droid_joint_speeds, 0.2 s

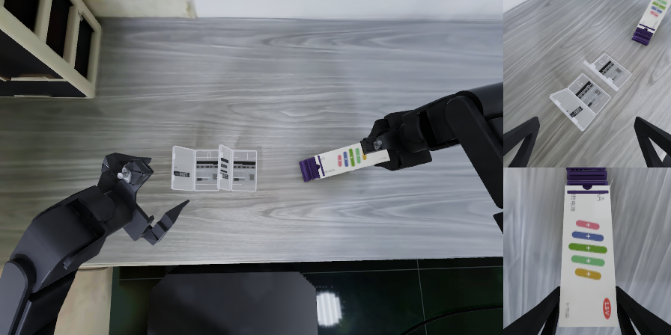R joints -80 37 94 -49 1 77 -16, 639 -321 70, -5 25 -97, 98 22 1, 54. L joints 28 -26 -26 108 45 -10 -75, 565 99 146, 48 -52 -71, -74 -67 0, 100. Torso joints 128. Base. Camera 507 -40 636, 17 -3 -98, -1 -100 3

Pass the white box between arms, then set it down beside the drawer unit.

[-0.15, 0.01, 0.33, -0.04, -0.14, -0.08, 0.03, 0.49, 0.00, 0.00, 0.00, 0.00, 0.00, 0.00, 0.00, 0.01, 0.000, 0.000, 0.000, 0.00]
